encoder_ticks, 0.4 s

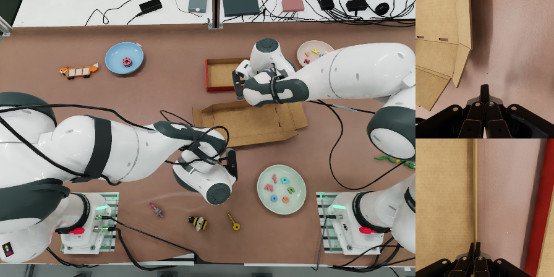R joints 51 30 -14 -114 9 142 -65, 478 -160 45, -2 -1 -100, 99 12 -2, 4. L joints -65 24 -10 -129 60 136 -43, 222 45 44, 53 9 -84, -84 -10 -54, 0. Camera -12 26 938, 33 2 -94, -1 -100 -2
2628,2391,1889,748,2148,3666,1303,4,1311,2319,1934,586,2734,3598,1554,0

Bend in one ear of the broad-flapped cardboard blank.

2638,2383,1886,728,2142,3682,1312,0,1325,2363,1973,627,2781,3638,1551,0
